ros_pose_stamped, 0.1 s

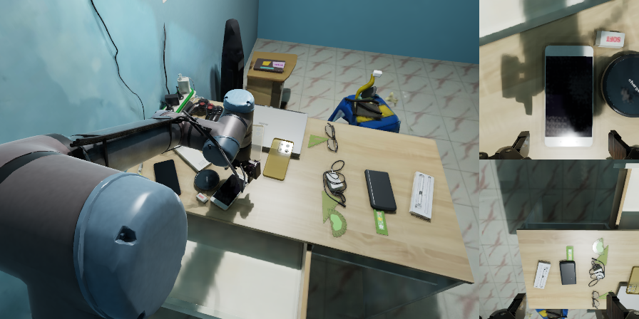R 370 -382 425, 50 -1 -87, 2 100 0, 88. L 646 128 49, 0 0 -100, 36 93 0, 88. Camera 151 7 762, 61 15 -78, 24 -97 1
right_pose: {position: {x: 0.3699, y: -0.3819, z: 0.4254}, orientation: {x: 0.010, y: 0.966, z: -0.005, w: 0.258}}
right_gripper: {position: 0.0876}
left_pose: {position: {x: 0.6462, y: 0.1281, z: 0.0487}, orientation: {x: 0.185, y: 0.983, z: 0.000, w: 0.001}}
left_gripper: {position: 0.0876}

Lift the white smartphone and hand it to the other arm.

left_pose: {position: {x: 0.6461, y: 0.1300, z: 0.0321}, orientation: {x: 0.185, y: 0.983, z: 0.000, w: 0.001}}
